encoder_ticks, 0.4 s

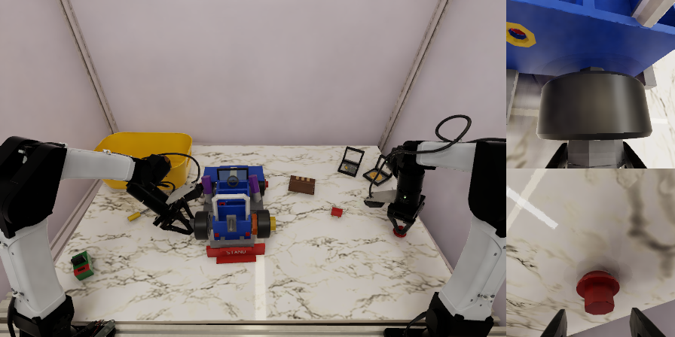R joints -2 108 74 -67 11 -48, 294 -449 43, -18 -19 -97, 72 -70 1, 48. L joints -20 109 67 -46 49 59, 275 175 59, -21 -72 -66, -94 -4 35, 42. Camera -161 -1 647, 76 0 -65, 0 -100 1
2022,3275,2895,1288,2178,1506,48,1825,3285,2805,1526,2611,2725,42

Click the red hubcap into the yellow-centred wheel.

2017,3290,2872,1323,2179,1497,48,1825,3285,2805,1526,2611,2725,0
